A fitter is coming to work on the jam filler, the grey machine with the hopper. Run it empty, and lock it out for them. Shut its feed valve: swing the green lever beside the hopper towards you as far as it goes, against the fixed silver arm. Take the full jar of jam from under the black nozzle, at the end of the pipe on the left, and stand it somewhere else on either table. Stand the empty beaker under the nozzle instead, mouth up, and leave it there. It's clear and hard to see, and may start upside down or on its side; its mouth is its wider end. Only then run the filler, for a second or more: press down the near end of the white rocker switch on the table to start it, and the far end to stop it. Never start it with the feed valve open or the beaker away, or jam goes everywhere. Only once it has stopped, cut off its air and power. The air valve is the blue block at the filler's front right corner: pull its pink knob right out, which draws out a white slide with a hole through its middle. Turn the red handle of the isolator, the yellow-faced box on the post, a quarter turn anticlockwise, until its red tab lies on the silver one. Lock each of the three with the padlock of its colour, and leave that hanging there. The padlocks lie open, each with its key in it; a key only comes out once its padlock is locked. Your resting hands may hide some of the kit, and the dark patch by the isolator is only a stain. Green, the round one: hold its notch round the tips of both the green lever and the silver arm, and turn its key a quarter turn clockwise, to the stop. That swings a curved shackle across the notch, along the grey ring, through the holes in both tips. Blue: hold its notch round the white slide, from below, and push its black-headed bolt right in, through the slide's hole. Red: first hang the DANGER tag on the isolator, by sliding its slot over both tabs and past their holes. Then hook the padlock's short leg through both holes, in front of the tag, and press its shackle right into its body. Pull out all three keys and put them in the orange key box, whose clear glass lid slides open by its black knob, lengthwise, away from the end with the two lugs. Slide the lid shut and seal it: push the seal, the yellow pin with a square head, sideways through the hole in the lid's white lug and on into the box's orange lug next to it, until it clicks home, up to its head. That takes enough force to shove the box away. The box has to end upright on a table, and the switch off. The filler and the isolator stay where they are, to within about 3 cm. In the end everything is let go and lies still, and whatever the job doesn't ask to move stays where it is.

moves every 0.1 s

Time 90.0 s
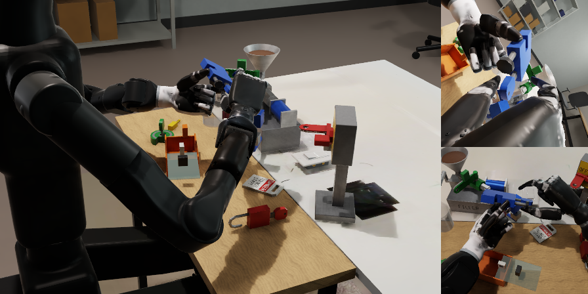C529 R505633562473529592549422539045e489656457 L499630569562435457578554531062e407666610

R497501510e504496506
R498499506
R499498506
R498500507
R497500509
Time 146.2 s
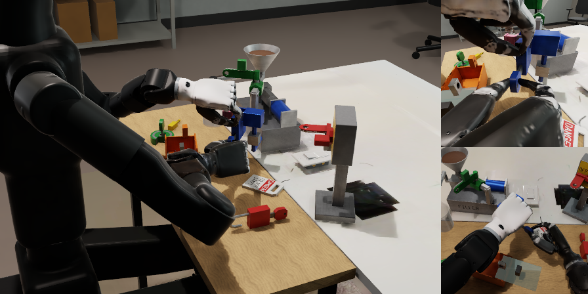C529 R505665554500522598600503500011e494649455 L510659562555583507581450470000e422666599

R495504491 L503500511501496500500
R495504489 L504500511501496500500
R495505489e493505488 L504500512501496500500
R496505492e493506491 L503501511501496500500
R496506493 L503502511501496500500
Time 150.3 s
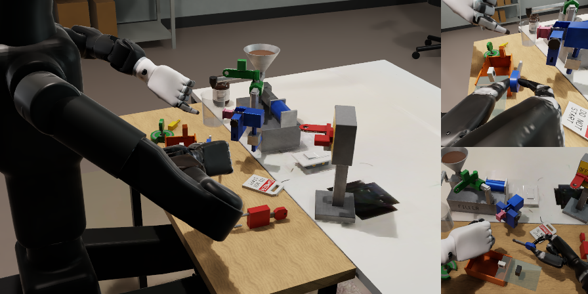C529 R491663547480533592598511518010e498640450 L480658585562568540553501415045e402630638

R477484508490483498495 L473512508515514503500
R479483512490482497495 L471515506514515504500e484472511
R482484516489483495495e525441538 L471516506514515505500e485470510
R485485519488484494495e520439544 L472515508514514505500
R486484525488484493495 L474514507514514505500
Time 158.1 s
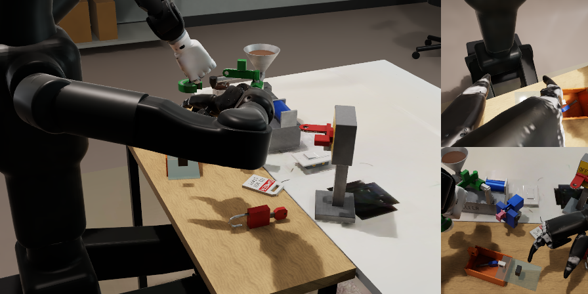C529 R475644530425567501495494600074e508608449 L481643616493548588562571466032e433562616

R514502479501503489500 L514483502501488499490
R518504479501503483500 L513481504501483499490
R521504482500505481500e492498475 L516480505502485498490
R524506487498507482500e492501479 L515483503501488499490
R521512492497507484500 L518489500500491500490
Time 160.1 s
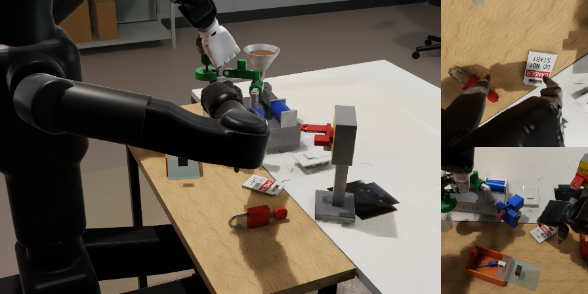C529 R514671539514598485542507590074e509617465 L491635617470547583569571485032e441559603

R507521520497505494500
R505523517497504495500
R503518515498503496500
R501511509498502498500e492521512
R499510507498502499500e492521510
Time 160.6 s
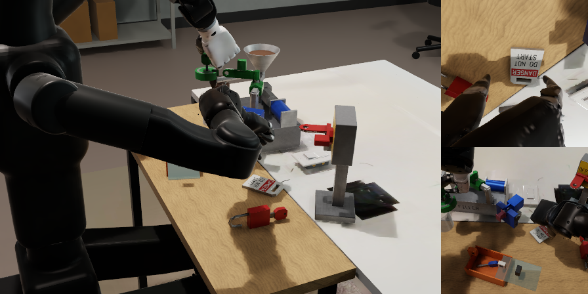C529 R519677546523595480549506587074e506628474 L491635618470547583569571485032e441559603

R500511507499502499500
R500512507499502499500
R501509506499501498500
R502507506499501498500e490520508
R502508505498502498500e489523508
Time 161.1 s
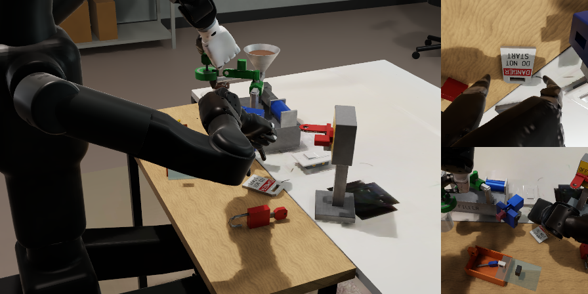C529 R522679548527594478552505586074e504633478 L491635618470547583569571485032e441559603

R498512505
R497510504499501500500
R499505502
R498503502e495508502
R499502501e496508501
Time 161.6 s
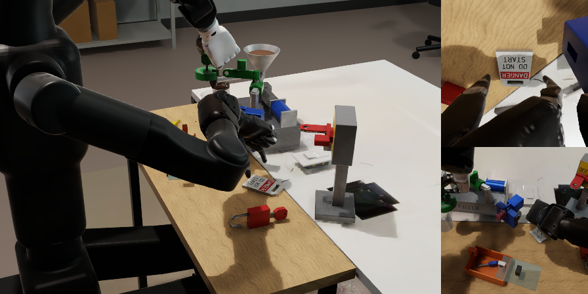C529 R522681550527593477553505585074e501637480 L491635618470547583569571485032e441559603

R497504500
R498503499
R499502500
hold
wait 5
L504498500502500500490
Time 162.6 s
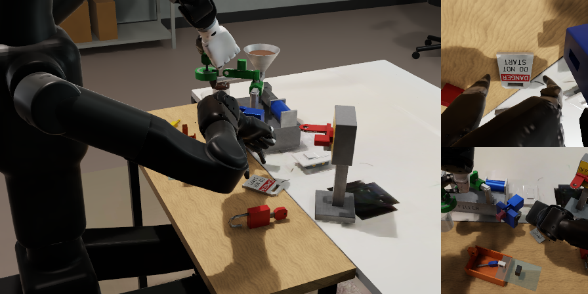C529 R521682550527594477553506585074e501638480 L491635618470547583569571485032e442559603

L507496500505501501490
L510496500506501501490
L511497500505501501490
L507498501503501501490
L505500500
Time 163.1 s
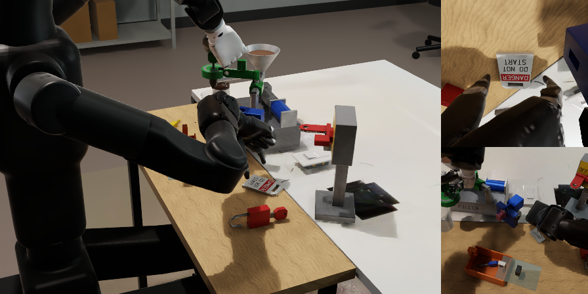C529 R521682550527594477553506585075e501638480 L496633617471542586569571488032e445560599

L506501500
L507501499
L506502499
L506501500
L506501500
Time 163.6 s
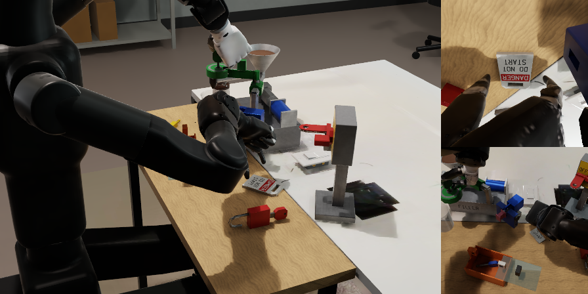C529 R521682550527594477553506585075e501638480 L499633617471541587568572489032e447561597

L504502500
L502502500
hold
hold
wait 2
L501499500499504499490
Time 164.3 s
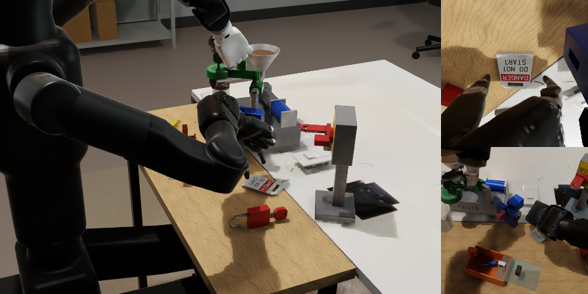C529 R521682550527594477553506585075e501638480 L499634617471540587568573488032e447562597

L501498500499509499490
L501499499499513499490
L501497499500515499490
L501497499500516499490
L500497498499515499490e488488505
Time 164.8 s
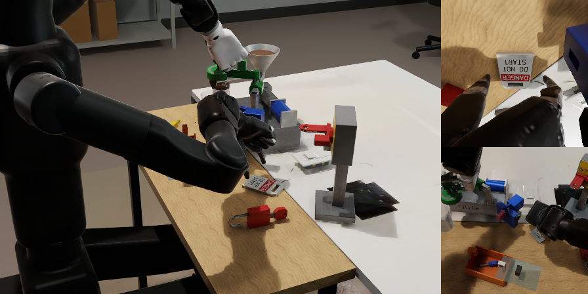C529 R521682550527594477553506585075e501638480 L499635617492541591563573473032e443559601

L500497498499515499490e488488503
L501495499500515499490
L501496499500515499490
L501496500500515499490
L501497499500515499490
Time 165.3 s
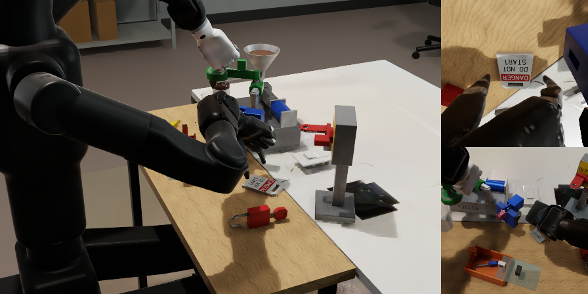C529 R521682550527594477553506585075e501638480 L499635617517541590553573457032e437556606

L500497499499515499490e488492506
L500497498499515499490e488492505
L500497498499515499490
L500498498499515499490
L500498499499515499490
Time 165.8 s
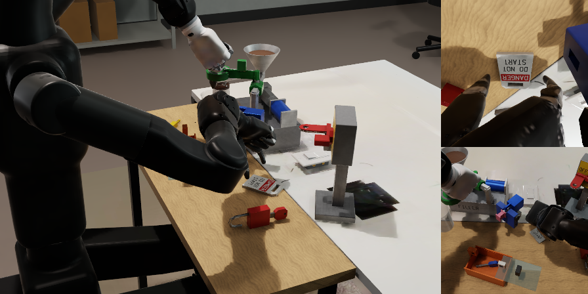C529 R521682550527594477553506585075e501638480 L499635616541541581539573444032e431554610

L500498499499515499490
L501498499499515499490
L501498500499514499490
L500499501499514499490
L501498501499514498490
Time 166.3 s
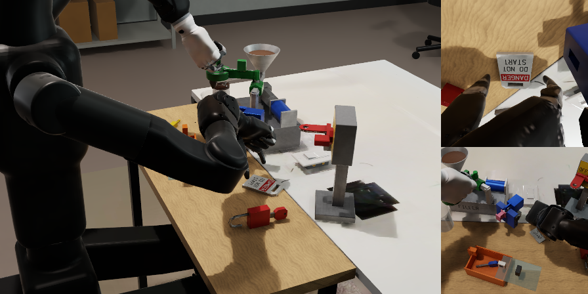C529 R521682550527594477553506585075e501638480 L499635616561542567522573435032e426555616

L501498501499514498490
L501498501499514499490
L501497501499514499490
L501497501499514498490
L501498501499514498490
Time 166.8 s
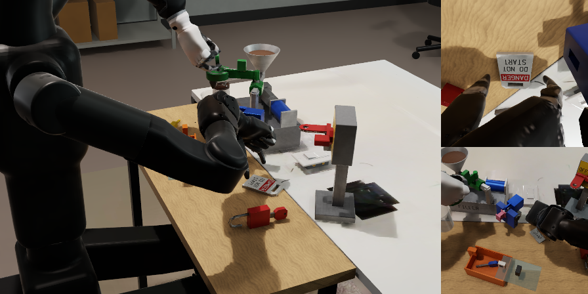C529 R521682550527594477553506585075e501638480 L499635615577542547503572431032e421557621

L501498502499514499490
L501498502500514499490e490514516
L502498502500514499490e490517517
L502498501498513498490
L502498502498513498490
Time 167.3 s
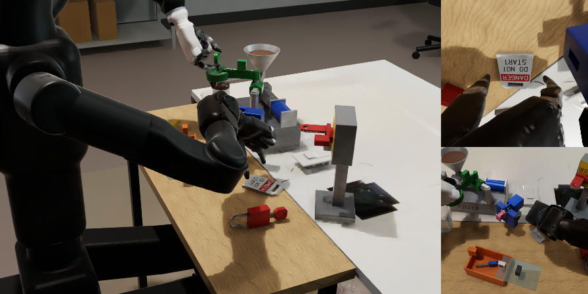C529 R521682550527594477553506585075e501638480 L499634615587542525484572432032e417563627

L502498501499514499490
L502498501500514499490
L502499500500514498490
L502498499499513498490e499517510
L503498498498512499490e500519510
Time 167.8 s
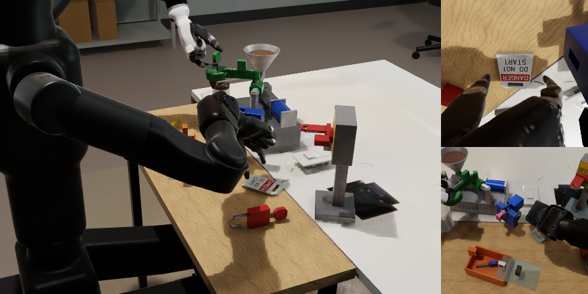C529 R521682550527594477553506585075e501638480 L499634616591542502468572439032e417567629

L503499497498507499490
L503499497499502498490
L502498496
L503497496
L503497496
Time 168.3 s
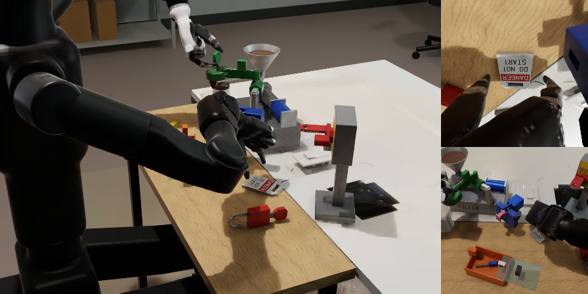C529 R521682550527594477553506585075e501638480 L499634617591542499466572439032e417570631

L502497496
L502497497
L502498497
L502498497
L502498497
L502498497
L502498497
L502498497
L502498497
L502498498
L502498497
L502498498
L502497498499499499490
L501497498
L501497499499497500490
